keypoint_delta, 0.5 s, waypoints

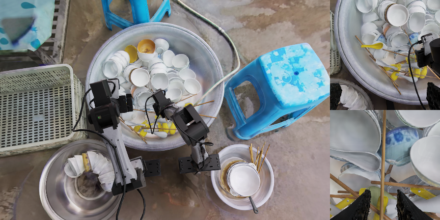R -26 1204 366, -17 91 39, 92 0 40, 32. L -198 844 274, -5 88 47, 100 0 10, 94. Camera 1418, 0 96 27, 100 0 0

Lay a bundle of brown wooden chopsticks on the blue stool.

R495536509503500503495500499
